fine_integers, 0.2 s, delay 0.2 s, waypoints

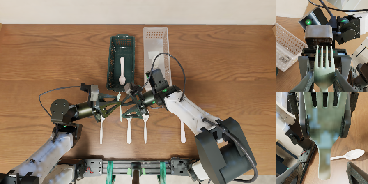R 238 53 151, -37 91 -17, 82 24 -53, 59. L 264 71 198, 28 -96 -3, -81 -25 53, 25. Camera 147 -6 750, 27 0 -96, 0 -100 0
23796,5266,15052,-13505,-11297,-4551,5868,26391,7131,19819,15819,-6055,9948,2495

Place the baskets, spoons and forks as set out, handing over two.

24001,5567,15263,-13504,-11398,-4608,5906,26391,7190,20269,15790,-6131,10202,0
